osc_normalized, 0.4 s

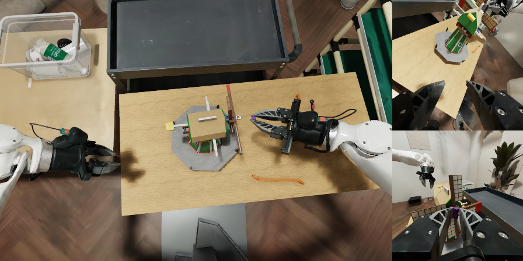R 475 -148 277, 33 91 -25, 94 -34 -3, 9. L 388 252 224, -1 -71 -71, -72 -48 50, 42. Camera 308 22 861, 24 -1 -97, -4 -100 0

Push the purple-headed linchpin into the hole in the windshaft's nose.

[0.053, 0.137, 0.067, 0.033, -0.115, 0.116, 1.00, 0.000, 0.000, 0.000, 0.000, 0.000, 0.000, -0.14]
